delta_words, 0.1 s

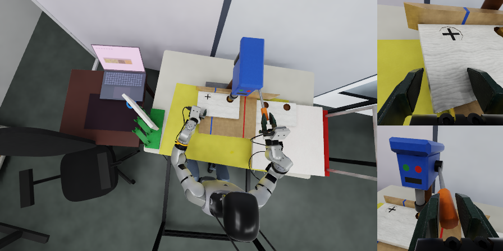R 347 560 120, -7 3 100, 99 -9 8, 22. L 72 769 207, 39 47 79, 92 -17 -36, 61. Camera 884, 0 99 13, 100 0 0

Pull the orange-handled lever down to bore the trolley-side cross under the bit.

R up 34 away 3 tipnear 1 ccw 1 close 6 L left 5 down 22 near 8 tipnear 4 ccw 1 tipleft 2 close 1
